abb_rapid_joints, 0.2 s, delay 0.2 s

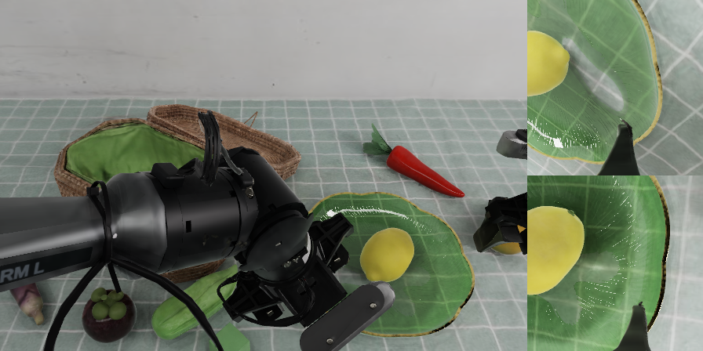R joints -8 97 -63 20 48 -22, 364 -285 100, 27 22 -94, 10 -98 -20, 59. L joints -50 105 -75 12 41 89, 295 -25 108, 34 -23 -91, -46 80 -38, 60. Camera 13 23 526, 74 -1 -67, -1 -100 1
T_ROB_R: MoveAbsJ [-8.1,97.2,-63.4,20.2,47.6,-22.4], vmax, fine, tool0;
T_ROB_R: g_MoveTo 58.7;
T_ROB_L: MoveAbsJ [-49.6,104.6,-74.9,11.7,41.1,89.1], vmax, fine, tool0;
T_ROB_L: g_MoveTo 59.7;

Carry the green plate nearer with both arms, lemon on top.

T_ROB_R: MoveAbsJ [-8.0,96.7,-63.6,20.3,47.7,-22.1], vmax, fine, tool0;
T_ROB_R: g_MoveTo 59.9;
T_ROB_L: MoveAbsJ [-49.6,104.6,-74.6,11.7,41.2,88.7], vmax, fine, tool0;
